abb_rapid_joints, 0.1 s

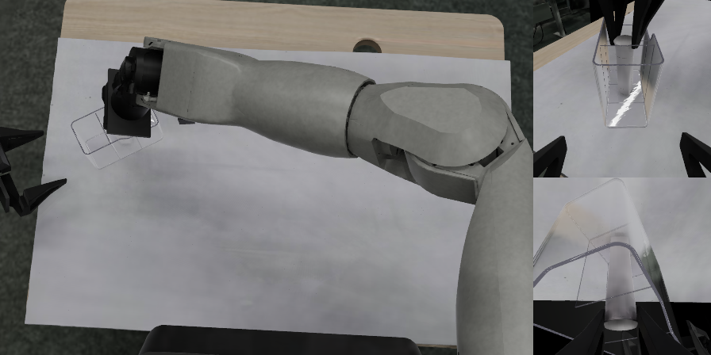R joints -74 -2 108 68 127 38 -29, 522 265 93, -5 39 -92, -100 -8 2, 23. L joints -16 39 6 -83 22 -10 65, 463 376 66, 47 -82 -33, -87 -50 -1, 89. Camera 147 9 1272, 24 1 -97, 4 -100 0
T_ROB_R: MoveAbsJ [-73.6,-1.7,108.1,67.9,127.1,38.2,-29.3], vmax, fine, tool0;
T_ROB_R: g_MoveTo 23.4;
T_ROB_L: MoveAbsJ [-15.8,38.7,6.0,-83.4,22.1,-9.8,64.5], vmax, fine, tool0;
T_ROB_L: g_MoveTo 89.0;

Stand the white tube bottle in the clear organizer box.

T_ROB_R: MoveAbsJ [-73.1,-1.7,107.7,67.8,128.0,38.3,-29.6], vmax, fine, tool0;
T_ROB_R: g_MoveTo 0.0;
